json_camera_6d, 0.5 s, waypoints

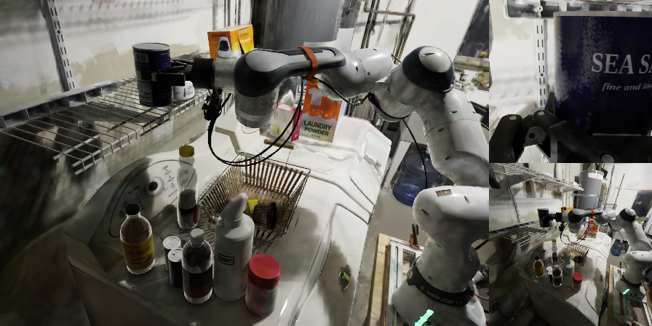R -237 -228 741, -100 -7 0, -3 51 -86, 85. Camera 632, 6 -85 -53
{"arm": {"position": [-0.237, -0.228, 0.741], "rotation": [-0.058, 0.857, 0.512, -0.032, 0.511, -0.859], "gripper": 0.085}}

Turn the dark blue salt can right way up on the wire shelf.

{"arm": {"position": [-0.237, -0.228, 0.739], "rotation": [-0.052, 0.936, -0.348, 0.018, -0.348, -0.937], "gripper": 0.045}}
